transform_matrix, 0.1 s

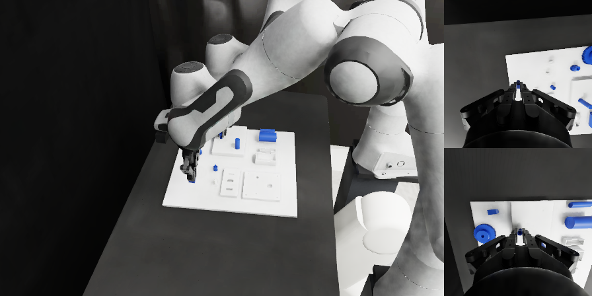R 507 -270 50, 0 0 -100, -100 -4 0, 12. L 547 0 103, 2 1 -100, -7 -100 -1, 9. Camera 345 798 880, 11 -76 -64, -99 -15 0
right matrix: 0.036 -0.999 -0.001 0.507 -0.999 -0.036 0.003 -0.270 -0.003 0.001 -1.000 0.050; gripper: 0.012
left matrix: 0.998 -0.066 0.022 0.547 -0.067 -0.998 0.011 0.000 0.022 -0.013 -1.000 0.103; gripper: 0.009

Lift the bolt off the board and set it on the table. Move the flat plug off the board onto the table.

right matrix: 0.036 -0.999 0.002 0.505 -0.999 -0.036 0.002 -0.271 -0.002 -0.002 -1.000 0.066; gripper: 0.000
left matrix: 0.998 -0.059 -0.003 0.509 -0.059 -0.998 0.000 0.039 -0.003 0.000 -1.000 0.110; gripper: 0.000
